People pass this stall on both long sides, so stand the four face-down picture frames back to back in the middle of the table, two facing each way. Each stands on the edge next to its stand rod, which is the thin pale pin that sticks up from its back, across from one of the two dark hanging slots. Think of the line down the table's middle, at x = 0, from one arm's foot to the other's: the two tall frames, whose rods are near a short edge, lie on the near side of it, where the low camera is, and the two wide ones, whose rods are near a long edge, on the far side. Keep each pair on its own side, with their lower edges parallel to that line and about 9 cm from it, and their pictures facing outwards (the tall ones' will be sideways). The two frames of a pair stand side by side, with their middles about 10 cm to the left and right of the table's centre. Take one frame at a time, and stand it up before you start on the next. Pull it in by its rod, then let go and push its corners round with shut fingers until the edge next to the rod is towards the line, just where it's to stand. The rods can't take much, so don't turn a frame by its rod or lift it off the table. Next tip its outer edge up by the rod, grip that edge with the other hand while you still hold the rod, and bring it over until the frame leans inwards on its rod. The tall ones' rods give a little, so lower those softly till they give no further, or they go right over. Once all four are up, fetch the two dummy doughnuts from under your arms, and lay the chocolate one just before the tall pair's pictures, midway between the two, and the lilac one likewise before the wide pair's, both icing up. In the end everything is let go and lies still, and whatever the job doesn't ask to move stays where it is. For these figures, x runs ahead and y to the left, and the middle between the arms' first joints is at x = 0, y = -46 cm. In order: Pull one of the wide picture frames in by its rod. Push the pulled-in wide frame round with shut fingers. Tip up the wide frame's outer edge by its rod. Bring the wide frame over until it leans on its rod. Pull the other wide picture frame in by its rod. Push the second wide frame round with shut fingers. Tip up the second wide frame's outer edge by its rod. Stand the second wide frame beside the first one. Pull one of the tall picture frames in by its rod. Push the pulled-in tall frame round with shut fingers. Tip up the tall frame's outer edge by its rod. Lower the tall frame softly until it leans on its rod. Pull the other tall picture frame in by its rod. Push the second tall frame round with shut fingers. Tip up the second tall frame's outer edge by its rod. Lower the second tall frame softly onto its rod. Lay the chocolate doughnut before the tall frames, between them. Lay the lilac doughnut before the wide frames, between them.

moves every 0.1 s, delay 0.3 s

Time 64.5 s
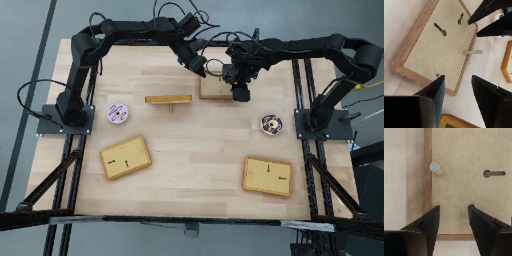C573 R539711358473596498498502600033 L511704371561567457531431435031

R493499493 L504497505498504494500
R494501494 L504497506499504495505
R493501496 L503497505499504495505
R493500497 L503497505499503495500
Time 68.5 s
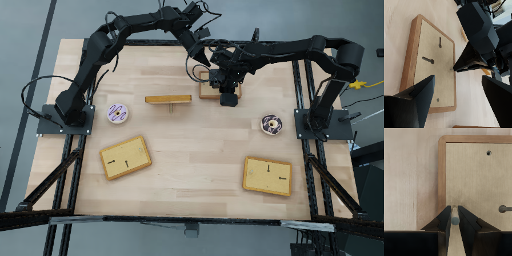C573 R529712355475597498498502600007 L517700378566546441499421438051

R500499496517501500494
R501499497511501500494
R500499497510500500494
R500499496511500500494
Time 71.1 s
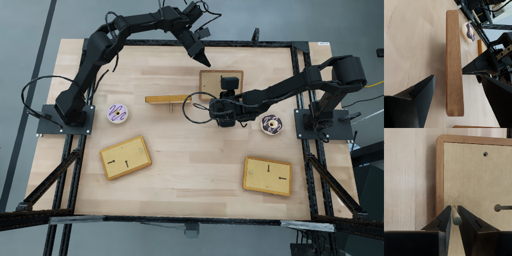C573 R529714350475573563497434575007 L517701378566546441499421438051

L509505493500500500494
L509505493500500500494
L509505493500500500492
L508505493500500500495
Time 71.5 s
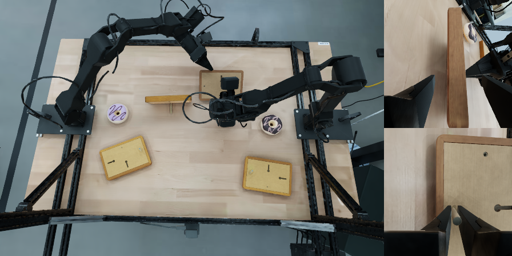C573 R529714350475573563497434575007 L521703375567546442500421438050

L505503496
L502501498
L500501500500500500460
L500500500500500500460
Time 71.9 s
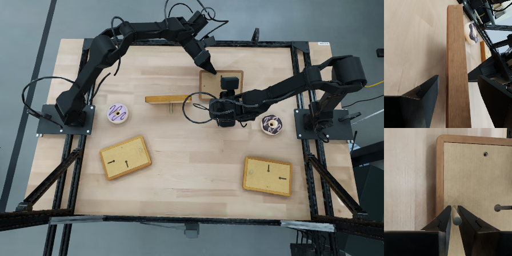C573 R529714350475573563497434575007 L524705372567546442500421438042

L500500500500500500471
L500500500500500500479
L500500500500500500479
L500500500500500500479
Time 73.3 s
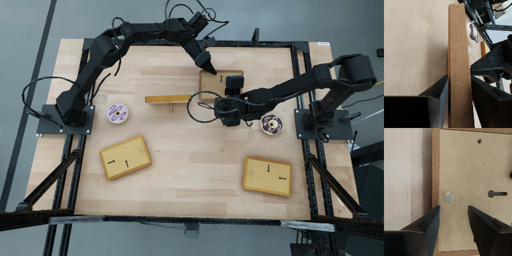C573 R535711350476573563497434575030 L524706372567546442500421438022

R513494501
R513494500
R514495501498500500500
R514495501
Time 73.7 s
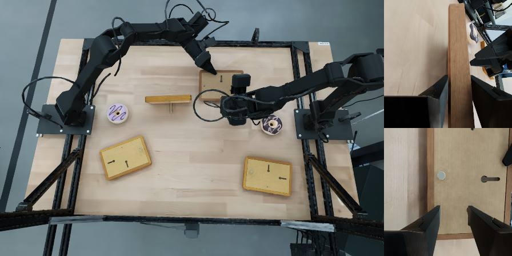C573 R540708350475574563498435576030 L524706372567546442500421438022

R514496501497499500500 L500496496505500500490
R514496502497500500500 L500493493510500500490
R514497502497500500500 L500492490514499500490
R514496502497500501500 L501491490515499500490
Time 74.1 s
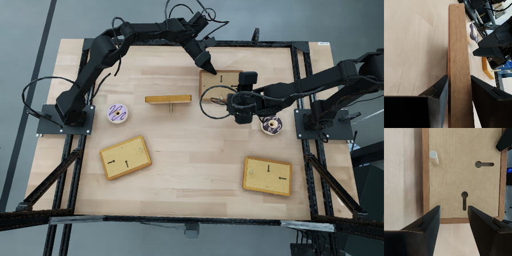C573 R545705351474575561498437577030 L523705372567547442500422437022

R514497501496499501500 L501492490514499501490
R513497501496499500500 L500491490514500500490
R513497502497500500500 L500493489514500500490
R514497502497500501500 L501493489515500500490
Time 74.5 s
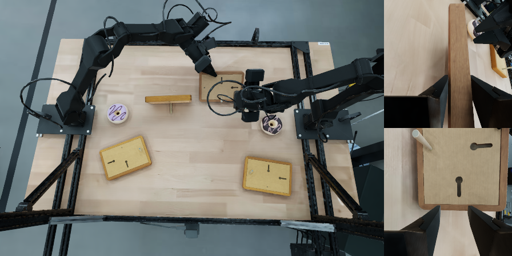C573 R550704351474578557498440580030 L524702369567557453501436423022

R514497501496500501500 L500495489514499500490
R514497501495499500500 L500494489514499500490
R513495499494499501500 L500496489514499500490
R513495496493499501500 L500496488514499501490
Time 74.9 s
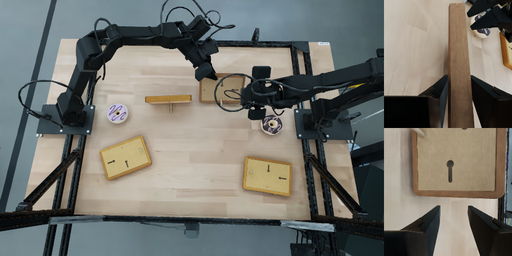C573 R555702352473580553498444583030 L523699365567565465500452412022

R511495493492499501500 L501497488514499500490
R509495491491500502500 L501496488514500500490
R507494489491500502500 L500498487513500500490
R506495487490499501500 L500498488514499500490
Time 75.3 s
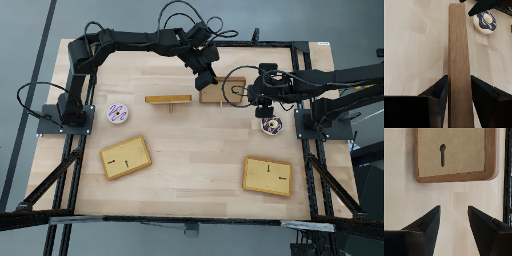C573 R560700351471585545498452588030 L523697360567571478501470405022

R504495487490499501500 L500498487514499500490
R502494487490500502500 L501499487514499501490
R502494486490500502500 L501500487514499501490
R503496486490499502500 L500501488514499500490
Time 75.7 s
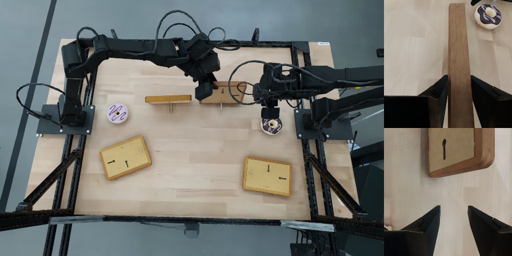C573 R563698346470589533498464593030 L524695355567574492501489401022

R502495486491499502500 L500500488513500500490
R501495486491499502500 L500501488513500500490
R501494486491499502500 L500502488514499501490
R502495486490499501500 L500501488514499500490
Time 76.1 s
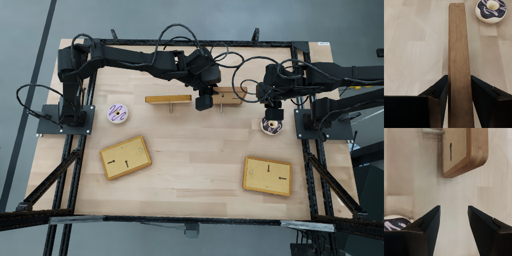C573 R563695340467592521498477597030 L524695351567574506501508400022

R502495485490500501505 L500502488514499500490
R502494486490500502505 L500503489513499501490
R502494486490499502500 L500502493508499501490
R502494486490499502500 L500501497
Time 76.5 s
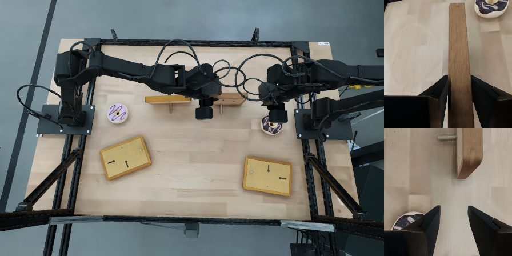C573 R564693335465593509498490599031 L524695346567572520500527404022

R501497491494500501500 L500501501500500500517
R501499496 L501500501500500500517
L500500500500500500515
hold
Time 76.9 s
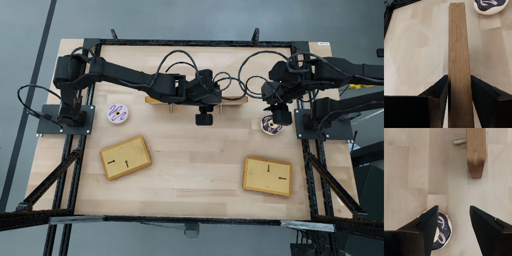C573 R565691329463593497498502600034 L524695344566570526501534406022

hold
hold
hold
L499494499
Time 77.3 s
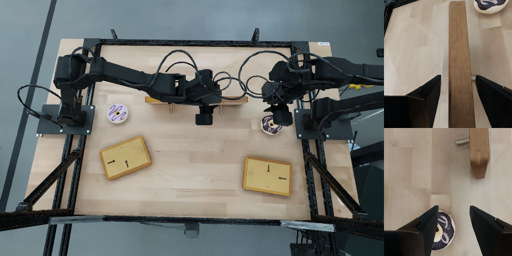C573 R565691329463593497498502600034 L524695344566571526501534406037

L498491498
L498492498
L498493499
L498492500
L499491498
L499492498
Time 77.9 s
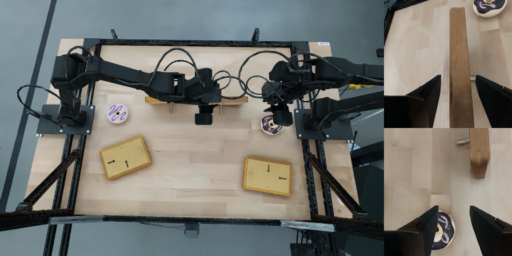C573 R565691329463593497499502600034 L523692343566571526500534406037

L498493499
L498494499
L499494500
L499494499
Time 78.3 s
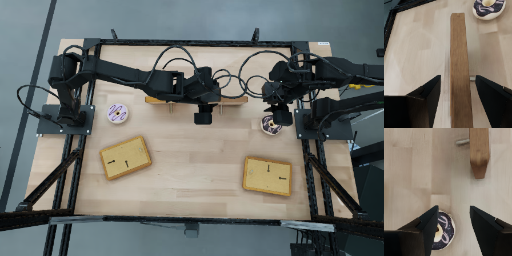C573 R565691329463593497499502600034 L522689343566571526500534406037

L499494499
L499496499
L500495499
L499495499
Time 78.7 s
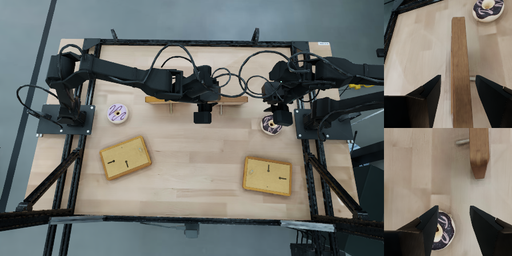C573 R565691329463593497499502600034 L522687342566570526500534406037

L499497499
L499496499
L499495500
L499495500
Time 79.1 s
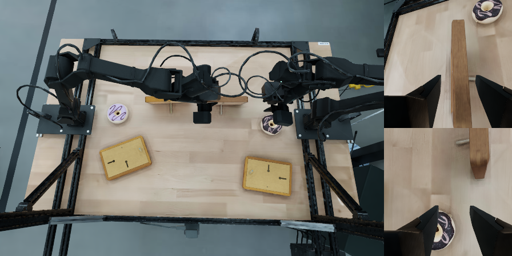C573 R565691329463593497499502600034 L522685342566570526500534406037

L499495500
L499496499
L499496499
hold
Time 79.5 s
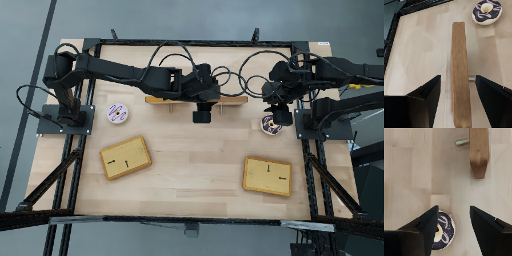C573 R565691329463593497499502600034 L521683342566570526500534406037

hold
hold
hold
L497500495499501500500
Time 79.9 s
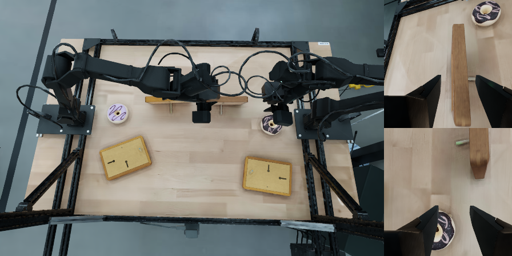C573 R565691329463593497499502600034 L521682341566570526500534406037

L487500479497503501500
L472500460495505503500
L457500442493507505500
L442503434491509507500
L427506432490510509500
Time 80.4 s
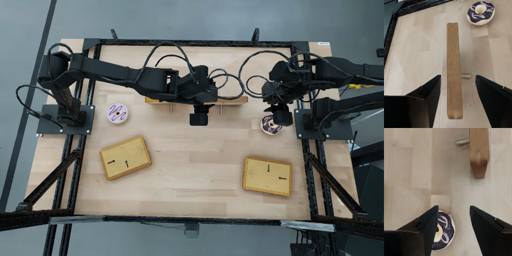C573 R565691329463593497499502600034 L516682334566572521497531405037

L415510437491511510500
L407515446492511511500
L404520459493510512500
L407523472494509512500
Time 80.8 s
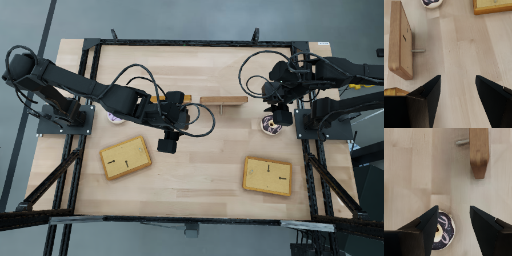C573 R565691329463593497499502600034 L488683307559581504481518403037

L414525484496508512500
L425524494498507511500
L440522501499506509500
L456518504499505506500
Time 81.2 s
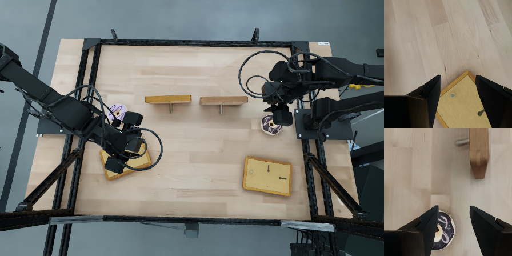C573 R565691329463593497499502600034 L451691295545589490467506406037

L474512504499503504500
L490505502
hold
hold
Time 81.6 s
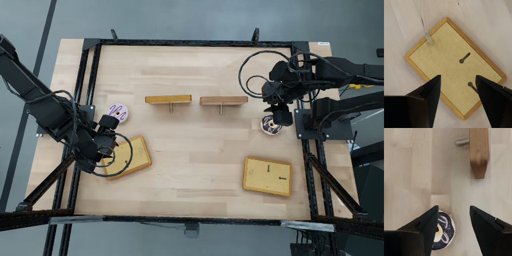C573 R565691329463593497499502600034 L432698296535593487461502408037

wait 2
L509505503
L517510507501500499500
L522515511
L523516512
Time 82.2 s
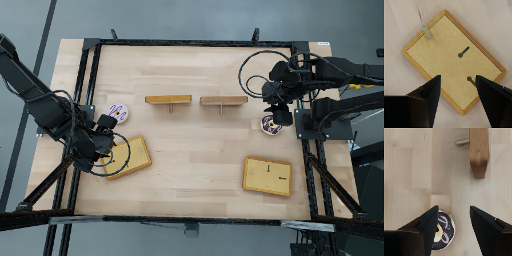C573 R565691329463593497499502600034 L433698297535593487461502408037

L524515511500500500495
L524514509500500500495
L514510506
L511510502
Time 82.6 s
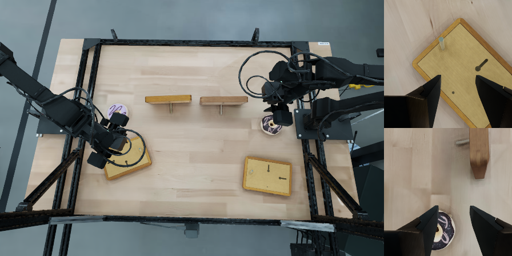C573 R565691329463593497499502600034 L442704301536592487461502408036

L511512499
L512513499
L508509499
L506507499
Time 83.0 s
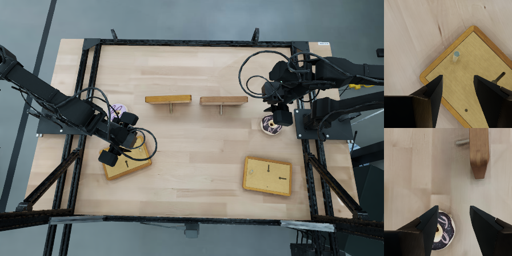C573 R565691329463593497499502600034 L448708302536592487461502408033

L505507498
L504507498
L504505499
L503504499
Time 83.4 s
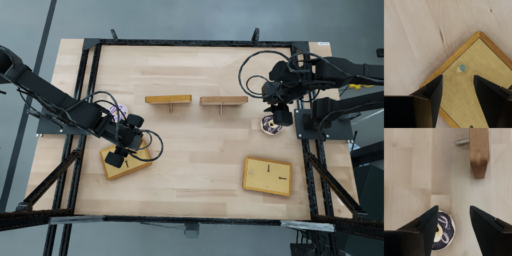C573 R565691329463593497499502600034 L451711301536592487461502408033

L503504499
L503504498
L502504498
L501502499
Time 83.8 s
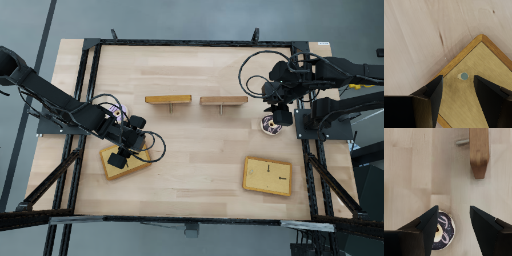C573 R565691329463593497499502600034 L452713301536593487461502408033

L501501500
hold
hold
hold
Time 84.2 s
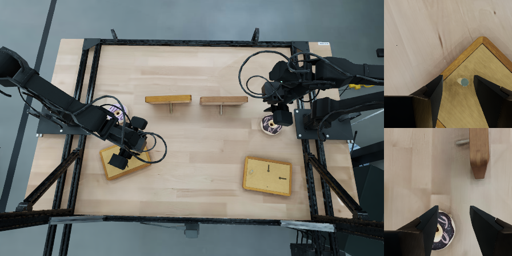C573 R565691329463593497499502600034 L453714300536593487461502408033

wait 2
L499500500500500500485
L499500500500500500485
L499501500500500500473
L499501500500500500480
L499500500500500500492
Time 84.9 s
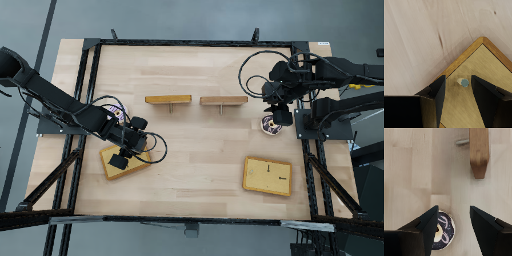C573 R565691329463593497499502600034 L453714300536593487461502408019

L499500500500500500495
L500500500500500500495
L500500500500500500495
L513499497
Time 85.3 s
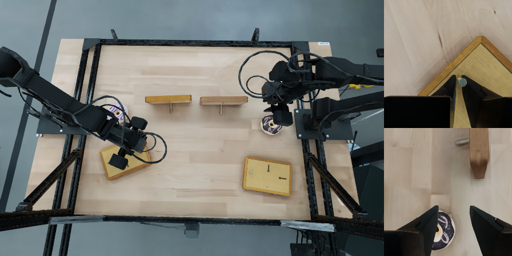C573 R565691329463593497499502600034 L453714300536593487461502408005

L526499494
L533498491
L534498490
L535498490
L535498490
L535498490
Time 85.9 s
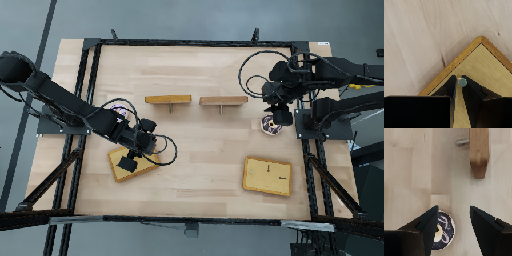C573 R565691329463593497499502600034 L464714297535593488461502408005

L535498490
L534498490
L534498490
L534498490
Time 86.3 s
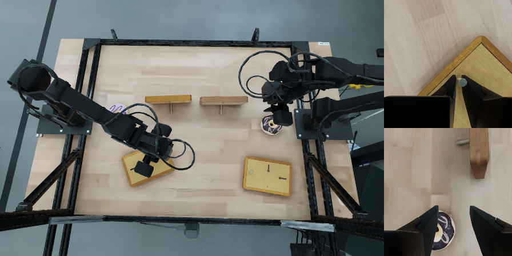C573 R565691329463593497499502600034 L478714293535593488461502408005

L532498490
L518499494
L506499498
L500500499500500500515
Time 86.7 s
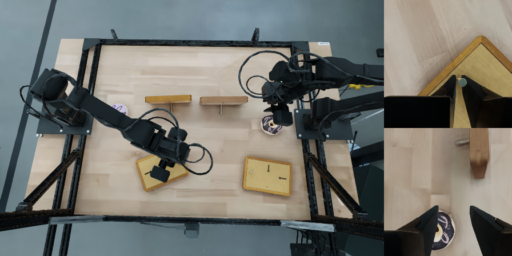C573 R565691329463593497499502600034 L491714289535593488461502408005

L500500499501500500515
L492492503500500499512
L483485506
L476484508500498501500
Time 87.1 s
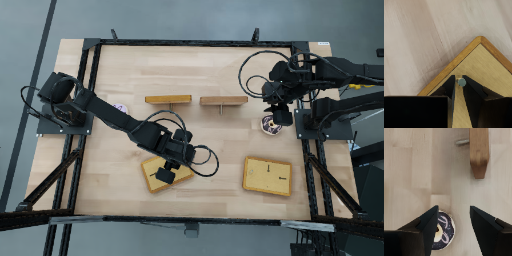C573 R565691329463593497499502600034 L493714289535593488461502408018

L473486506501496502500
L469492503500492503500
L467497500500489504500
L465500500500487505500
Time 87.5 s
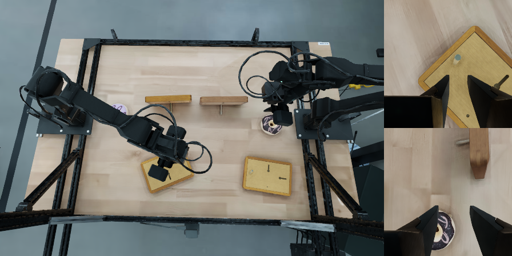C573 R565691329463593497499502600034 L485708291535593488463502407019

L466499499500488505500
L480499500500492503500
L483500499500493502500
L481500500500493502500
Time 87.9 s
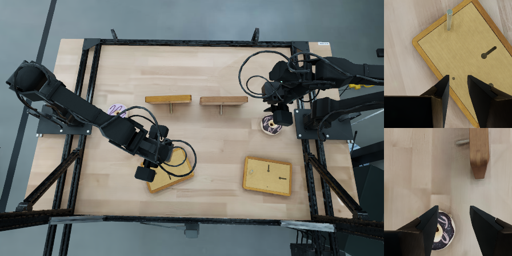C573 R565691329463593497499502600034 L471706291531595494478501402019

L479500499500493503500
L487500500500495502500
L490500500500496502500
L490500500500497502500
